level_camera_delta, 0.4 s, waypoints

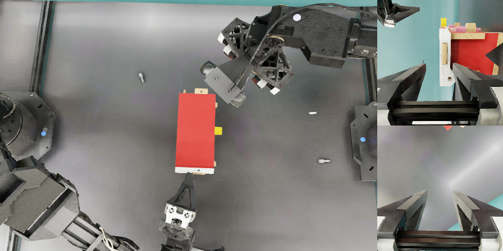R 112 644 288, -7 99 11, -70 -13 70, 34. L -6 714 59, 29 1 96, 1 100 -2, 36. Camera 812, -1 97 25, 100 1 0

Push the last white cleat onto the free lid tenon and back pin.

R595537593485486492501 L496507489501501502501
